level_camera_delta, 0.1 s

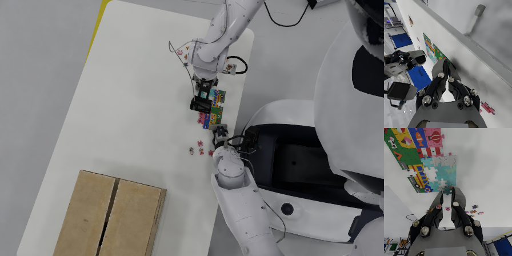R 45 944 379, 2 100 1, -96 2 28, 17. L 90 957 237, -6 64 77, 5 77 -64, 0. Camera 968, 0 97 23, 100 0 0

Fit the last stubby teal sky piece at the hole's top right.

R506506487500483499496 L501505496498500499500
